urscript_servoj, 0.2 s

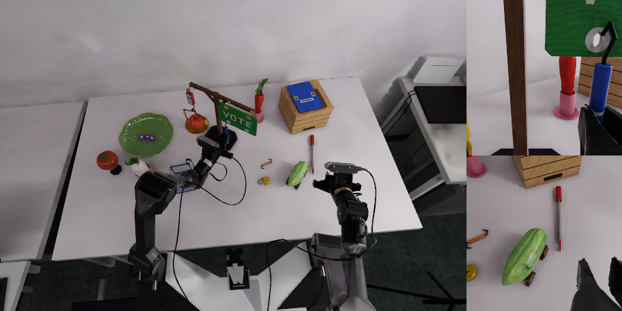R joints -15 35 -31 5 41 -6, 205 -338 209, 75 -14 -65, -18 -98 0, 20. L joints -30 119 -52 3 -64 -1, 444 10 146, 82 -57 2, -57 -82 0, 10. Camera -148 1 1034, 49 -1 -87, -7 -100 -3
servoj([-0.2579, 0.6048, -0.5443, 0.0841, 0.7209, -0.1014]) # right
rq_move(205) # right
servoj([-0.5194, 2.0687, -0.9088, 0.0564, -1.1238, -0.0261]) # left
rq_move(229) # left

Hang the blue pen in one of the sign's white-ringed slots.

servoj([-0.5188, 2.0890, -0.9367, 0.0592, -1.1080, -0.0269]) # left
rq_move(255) # left
